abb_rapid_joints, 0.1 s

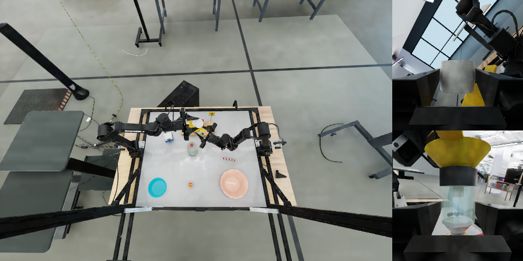R joints -1 114 39 85 29 166, 100 4 185, 52 85 14, 83 -53 17, 48. L joints 13 82 49 33 6 -128, 80 8 319, 11 -99 1, -61 -8 -79, 52. Camera -295 0 1026, 42 2 -91, 0 -100 -3
T_ROB_R: MoveAbsJ [-1.5,113.7,38.7,85.0,29.0,166.2], vmax, fine, tool0;
T_ROB_R: g_MoveTo 48.4;
T_ROB_L: MoveAbsJ [13.4,81.9,48.7,32.9,6.4,-127.9], vmax, fine, tool0;
T_ROB_L: g_MoveTo 51.8;

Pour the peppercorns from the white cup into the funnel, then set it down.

T_ROB_R: g_MoveTo 6.3;
T_ROB_L: MoveAbsJ [9.9,76.5,59.1,11.5,2.2,-122.0], vmax, fine, tool0;
T_ROB_L: g_MoveTo 10.4;
